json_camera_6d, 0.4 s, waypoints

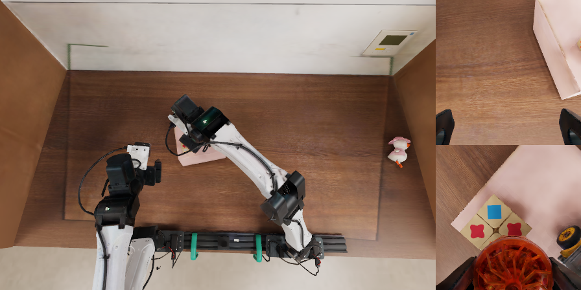R -83 -24 760, -27 11 96, 60 -76 26, 51. L -240 54 732, -4 -41 91, 99 11 9, 80. Camera 903, -1 -33 -94
{"right": {"position": [-0.083, -0.024, 0.760], "rotation": [-0.755, -0.642, -0.136, 0.598, -0.759, 0.257], "gripper": 0.051}, "left": {"position": [-0.240, 0.054, 0.732], "rotation": [0.135, -0.904, -0.405, 0.990, 0.108, 0.089], "gripper": 0.080}}

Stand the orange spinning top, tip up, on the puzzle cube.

{"right": {"position": [-0.107, -0.026, 0.766], "rotation": [-0.791, -0.578, -0.200, 0.519, -0.807, 0.281], "gripper": 0.011}, "left": {"position": [-0.240, 0.054, 0.732], "rotation": [0.136, -0.904, -0.405, 0.990, 0.109, 0.087], "gripper": 0.080}}
